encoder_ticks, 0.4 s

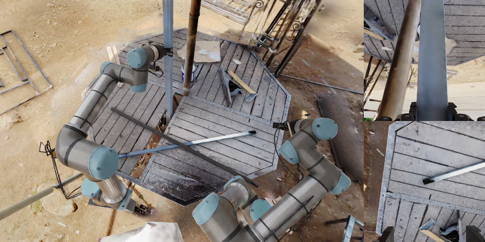R joints 46 -126 110 -95 -70 -41, 379 -494 422, 49 2 -87, -1 100 1, 87. L joints -101 -99 -78 -33 86 0, 695 140 554, 82 -25 -51, 26 96 -4, 38. Camera -149 -61 1298, 49 7 -87, 15 -99 0
2570,611,3297,970,1256,1584,87,894,917,1162,1667,3023,2049,38

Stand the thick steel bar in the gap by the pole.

2570,611,3297,970,1256,1584,87,902,915,1108,1707,3014,2050,0
